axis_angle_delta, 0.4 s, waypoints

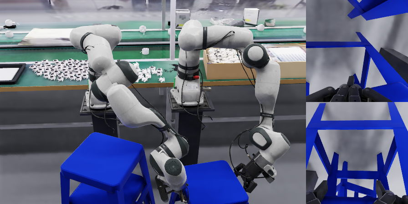R -438 -439 -290, -8 58 -81, -99 -14 0, 89. L -471 -158 -276, 39 -18 -90, 91 22 35, 0. Camera -1451 34 891, 84 -5 -54, -6 -100 0

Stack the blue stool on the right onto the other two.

right position: -0.3 3.9 8.9; rotation: 0.96 -0.20 0.21 2.7; gripper: 8.9
left position: 0.0 -3.0 8.9; rotation: -0.95 0.10 -0.30 4.0
